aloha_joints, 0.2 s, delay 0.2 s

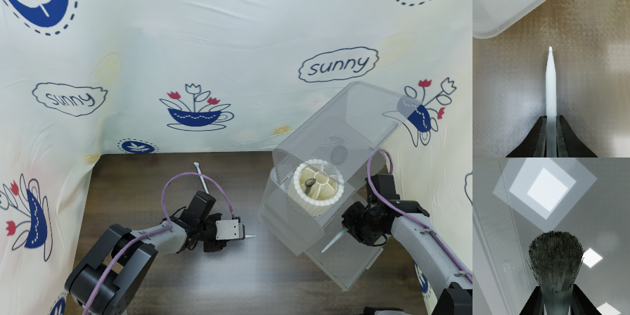R joints -3 84 48 -47 -7 48, 258 -304 80, 12 11 -99, -77 -62 -17, 18. L joints -33 110 45 2 34 48, 254 30 13, 0 -68 -74, -100 -1 1, 6. Camera 60 40 938, 45 -3 -89, -3 -100 2
[-0.577, 1.927, 0.791, 0.038, 0.601, 0.831, 0.07, -0.049, 1.474, 0.845, -0.821, -0.116, 0.846, 0.20]

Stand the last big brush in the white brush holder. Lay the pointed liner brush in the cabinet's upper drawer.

[-0.727, 1.709, 0.886, -0.283, 0.478, 0.703, 0.00, -0.055, 1.236, 0.941, -1.029, -0.109, 0.758, 0.00]
